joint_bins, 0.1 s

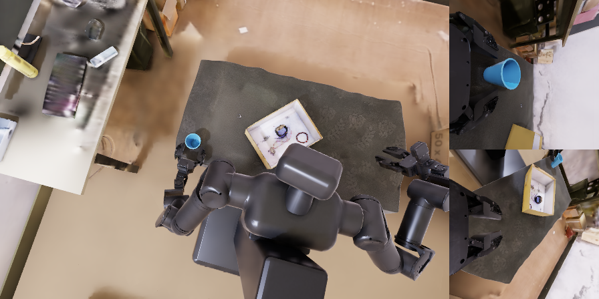R joints 28 -42 -38 -121 3 38 81, 325 -435 261, 35 44 -83, 78 -63 0, 34. L joints 39 21 2 -61 33 -51 -19, 187 425 40, 95 2 -33, 2 -100 0, 82. Camera -11 201 1403, 15 4 -99, 26 -97 0

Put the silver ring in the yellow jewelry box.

128 128 128 128 128 128 128 107 161 140 133 87 129 152 146 255
